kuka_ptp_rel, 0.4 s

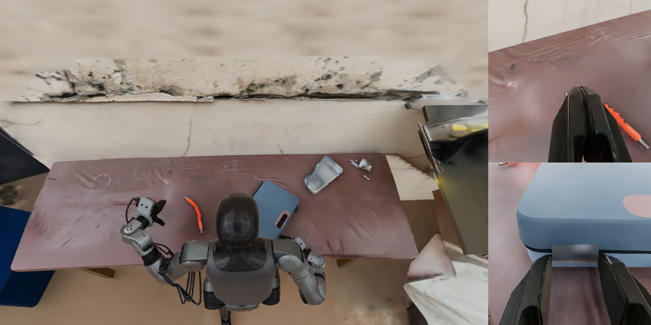R joints 18 -28 0 25 25 -51 69, 112 -166 25, 56 79 -26, 82 -58 -1, 32. L joints -2 38 62 -25 -10 52 -84, 221 297 186, 81 -45 -38, -48 -88 2, 0. Camera -175 7 1139, 52 -2 -86, -1 -100 2

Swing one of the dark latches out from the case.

R: PTP_REL {A1 9.54, A2 -7.04, A3 -0.91, A4 -22.01, A5 -9.67, A6 18.04, A7 -14.20}
R: GRIP(0.0)
